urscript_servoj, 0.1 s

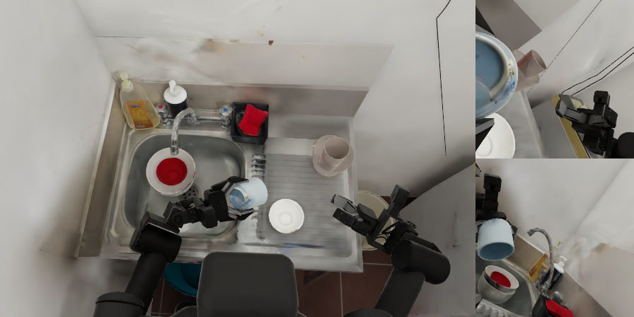R joints 6 -12 -32 -117 -37 79 75, 361 -222 321, 40 91 11, 58 -16 -80, 107. L joints 9 16 -14 -116 -15 -8 -51, 379 -7 288, 37 -92 -15, -82 -24 -52, 79. Camera 43 15 1332, 39 2 -92, 6 -100 1
servoj([0.1118, -0.2110, -0.5537, -2.0457, -0.6521, 1.3792, 1.3015]) # right
rq_move(0) # right
servoj([0.1590, 0.2768, -0.2477, -2.0287, -0.2545, -0.1371, -0.8952]) # left
rq_move(67) # left

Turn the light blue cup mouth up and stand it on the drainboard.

servoj([0.0358, -0.1831, -0.4169, -1.8924, -0.8234, 1.3755, 1.2334]) # right
servoj([0.1068, 0.2605, -0.3254, -1.8970, -0.1843, -0.3714, -0.7245]) # left
rq_move(164) # left
